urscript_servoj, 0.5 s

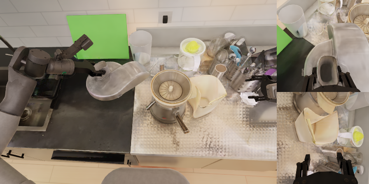R joints 132 78 -126 -78 35 -26 72, 465 -381 325, 38 55 -74, 81 19 56, 61. L joints -103 62 86 -84 -63 52 -46, 549 237 345, 47 -55 -69, -76 -64 -1, 44. Camera 99 3 911, 50 9 -86, 5 -100 -7
servoj([2.3109, 1.3661, -2.1989, -1.3535, 0.6042, -0.4451, 1.2610]) # right
rq_move(39) # right
servoj([-1.7902, 1.0882, 1.5016, -1.4630, -1.0998, 0.9040, -0.8041]) # left
rq_move(99) # left

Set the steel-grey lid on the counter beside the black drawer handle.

rq_move(38) # right
servoj([-1.6899, 1.2082, 1.5366, -1.4928, -1.0968, 0.7854, -0.7525]) # left
rq_move(255) # left
